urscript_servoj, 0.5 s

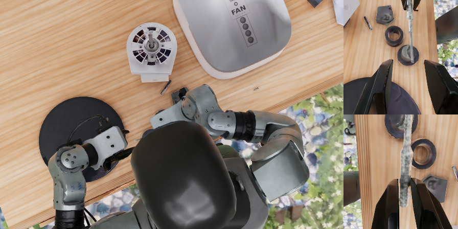R joints -31 -23 49 -27 -56 60 92, 174 -46 79, -1 26 -96, 100 6 1, 11. L joints -4 42 -6 -28 2 24 -74, 171 82 116, 3 -75 -66, -100 -5 1, 34. Camera 52 26 1088, 14 -6 -99, -38 -92 0
servoj([-0.5459, -0.4060, 0.8629, -0.4633, -0.9802, 1.0417, 1.5994]) # right
rq_move(219) # right
servoj([-0.0698, 0.7404, -0.1082, -0.4974, 0.0339, 0.4163, -1.2980]) # left
rq_move(148) # left

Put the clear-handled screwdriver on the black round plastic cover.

servoj([-0.6051, -0.3526, 0.9619, -0.4436, -0.9942, 1.1746, 1.5939]) # right
rq_move(255) # right
servoj([-0.0711, 0.7444, -0.1198, -0.4997, 0.0086, 0.4152, -1.2802]) # left
rq_move(150) # left
